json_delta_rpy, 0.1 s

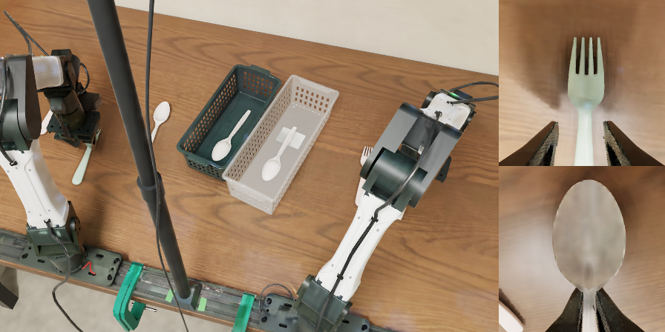R 357 -397 36, -3 1 -100, -17 -98 -1, 11. L 270 348 29, 1 0 -100, 13 -99 0, 37. Camera -278 -197 977, 52 14 -84, 26 -97 0

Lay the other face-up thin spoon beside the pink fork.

{"right": {"position": {"x": -0.1, "y": -0.3, "z": -3.8}, "rotation": {"roll": -0.2, "pitch": 0.0, "yaw": 0.3}, "grip": 0.00}, "left": {"position": {"x": 0.3, "y": 0.1, "z": -1.0}, "grip": 0.41}}
